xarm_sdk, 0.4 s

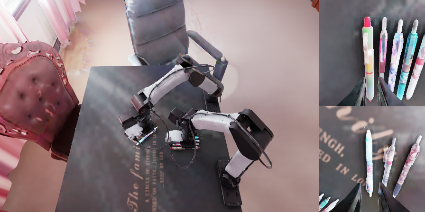R 377 -7 67, -1 -1 -100, 70 -72 0, 25. L 178 56 38, -1 1 -100, 0 -100 -1, 18. Camera 316 455 948, -1 -57 -82, -100 2 0
right.set_servo_cartesian([376.6, -6.7, 67.3, 179.9, 1.0, 44.0])
right.set_gripper_position(218)
left.set_servo_cartesian([177.6, 55.8, 38.0, -179.2, 0.6, 0.0])
left.set_gripper_position(160)

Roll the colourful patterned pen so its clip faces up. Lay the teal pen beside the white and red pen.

right.set_servo_cartesian([376.7, -6.6, 67.4, 179.9, 1.0, 44.0])
right.set_gripper_position(223)
left.set_servo_cartesian([175.8, 36.9, 58.2, -179.6, 0.4, 0.0])
left.set_gripper_position(844)
